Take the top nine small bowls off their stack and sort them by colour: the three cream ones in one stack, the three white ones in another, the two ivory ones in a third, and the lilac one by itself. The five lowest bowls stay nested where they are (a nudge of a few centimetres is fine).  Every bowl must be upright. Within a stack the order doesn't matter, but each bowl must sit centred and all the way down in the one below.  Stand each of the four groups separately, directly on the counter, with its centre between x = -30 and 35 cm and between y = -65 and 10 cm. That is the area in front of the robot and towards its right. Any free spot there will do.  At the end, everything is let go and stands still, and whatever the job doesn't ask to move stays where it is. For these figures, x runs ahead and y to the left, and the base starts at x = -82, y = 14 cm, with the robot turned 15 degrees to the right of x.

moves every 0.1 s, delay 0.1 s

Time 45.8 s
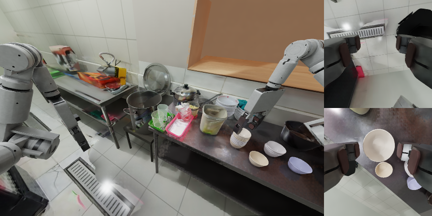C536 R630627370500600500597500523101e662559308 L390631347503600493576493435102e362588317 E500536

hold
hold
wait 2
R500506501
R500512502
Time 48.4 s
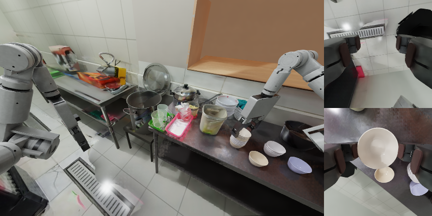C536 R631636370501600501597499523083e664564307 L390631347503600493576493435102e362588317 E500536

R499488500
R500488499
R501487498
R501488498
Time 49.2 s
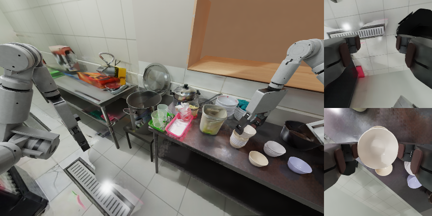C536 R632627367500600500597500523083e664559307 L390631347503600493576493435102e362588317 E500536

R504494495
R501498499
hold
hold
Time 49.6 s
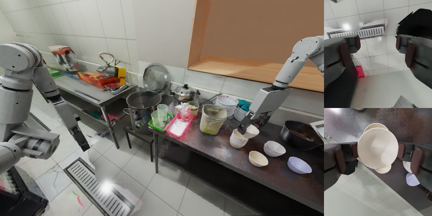C536 R633625366500600501597499523083e665558306 L390631347503600493576493435102e362588317 E500536

hold
R505500505e500498500
R518501516e499493500
R533502526500501501500e499488500
R545504527e499486500
R550505523e499485499
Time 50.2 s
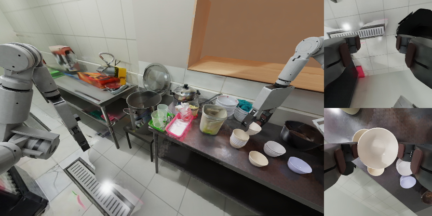C536 R644625373499600501597500523083e665554306 L390631347503600493576493435102e362588317 E500536

R545506514e499487499
R530504506500501499500e500492499
R511501502e500496499
hold
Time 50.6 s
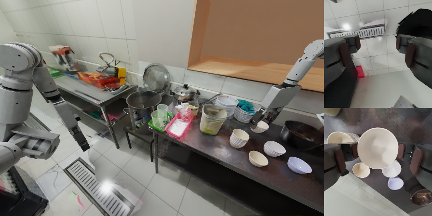C536 R660627379500600500598500522083e665550305 L390631347503600493576493435102e362588317 E500536

hold
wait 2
R505518504e501508500
R517558512e504526499
R528587511e506539498
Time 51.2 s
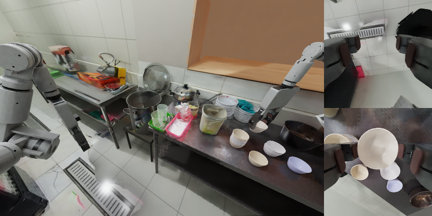C536 R661633382500600502597499523083e665552305 L390631347503600493576493435102e362588317 E500536

R525572504e505532496
R511533497e502514498
R502506498
hold
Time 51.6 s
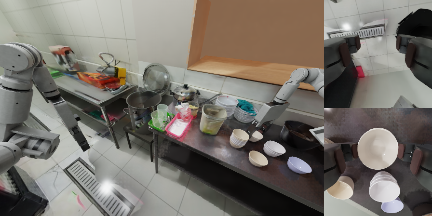C536 R669656383501600500597499523083e667563304 L390631347503600493576493435102e362588317 E500536

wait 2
R498504501
R496507502
R498504501500500500522
R499501500500500500522
R500500500500500500505
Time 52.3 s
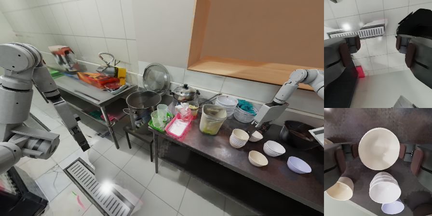C536 R669658384501600500597499522098e667563304 L390631347503600493576493435102e362588317 E500536

hold
hold
hold
R500494500
R500488499
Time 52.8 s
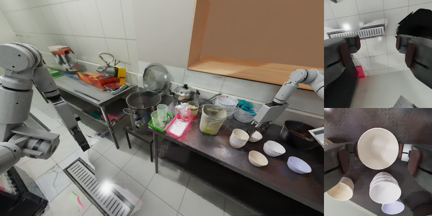C536 R669657384501600500597499523101e667563304 L390631347503600493576493435102e362588317 E500536

R500486500
R500486500
R500486500
R501486500
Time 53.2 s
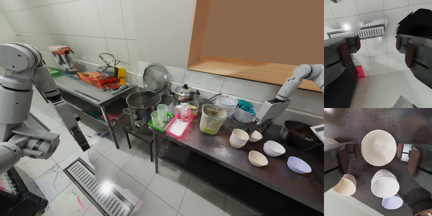C536 R668651384500600501598500522101e666560305 L390631347503600493576493435102e362588317 E500536

R500490500
R500496500
hold
hold
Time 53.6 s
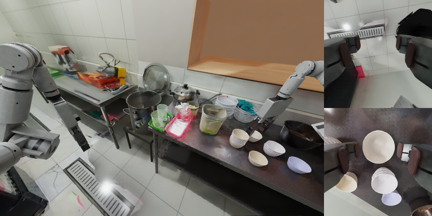C536 R669648384500600501597500522101e666558305 L390631347503600493576493435102e362588317 E500536

hold
R488481498e497493502
R468446491e494480503
R467440489e494477503
R484468496e496487502
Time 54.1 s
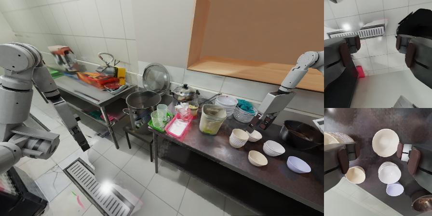C536 R661635381500600500598500522101e665554305 L390631347503600493576493435102e362588317 E500536

R497494501
hold
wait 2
R494500499e499501501
R477501498e498507503
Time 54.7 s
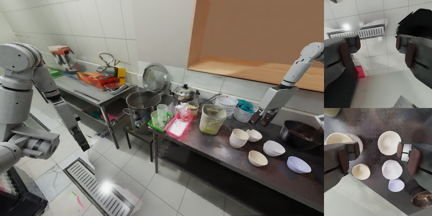C536 R658630380500600501597500522101e664552306 L390631347503600493576493435102e362588317 E500536

R458503493e497514504
R447505486e497520504
R447507480e497521504
R457507479e498518502
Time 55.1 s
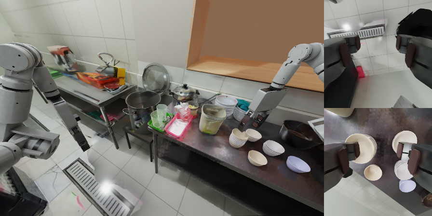C536 R640631376501600501598499521101e663557307 L390631347503600493576493435102e362588317 E500536

R474505485e499511501
R491502494e499504501
hold
hold
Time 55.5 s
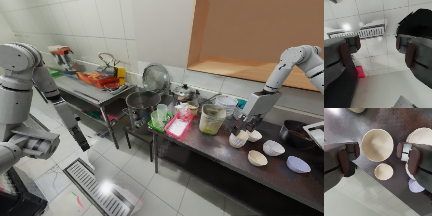C536 R631633371500600501597499522101e663562308 L390631347503600493576493435102e362588317 E500536

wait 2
R500506501
R499512501
R499512500
R500512500
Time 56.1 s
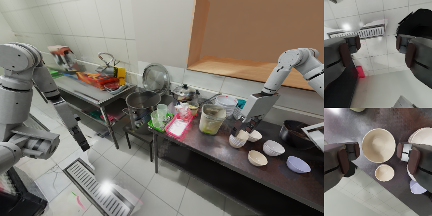C536 R630636371500600500597500523101e663564307 L390631347503600493576493435102e362588317 E500536

R501513500
R500515499
R500514499
R501508499
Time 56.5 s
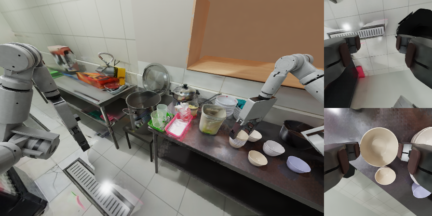C536 R629641371500600500597500523101e664567307 L390631347503600493576493435102e362588317 E500536

R501503500500500500481
R500502500500500500481
R500501500500500500505
hold
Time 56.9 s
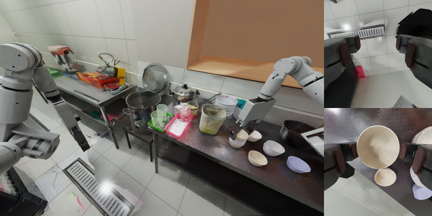C536 R630643370500600500597500523083e664568306 L390631347503600493576493435102e362588317 E500536

R500500500500500500508
hold
hold
R500500500500500500505
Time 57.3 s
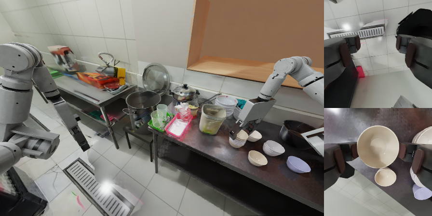C536 R630643370500600500597500523083e664568306 L390631347503600493576493435102e362588317 E500536

hold
R500500500500500500506
hold
hold
